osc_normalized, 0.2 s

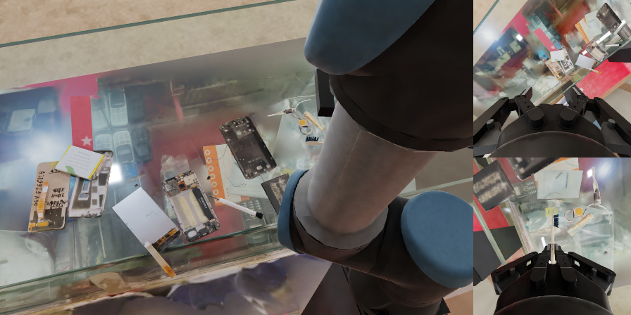R 289 -324 21, 0 0 -100, 96 -28 0, 8. L 329 299 309, -1 1 -100, -67 -74 0, 85. Camera -125 1 701, 53 -13 -84, -24 -97 0

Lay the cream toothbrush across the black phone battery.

[-0.011, 0.011, 0.060, 0.002, 0.003, 0.000, 1.00, 0.000, 0.000, 0.000, 0.000, 0.000, 0.000, -1.00]
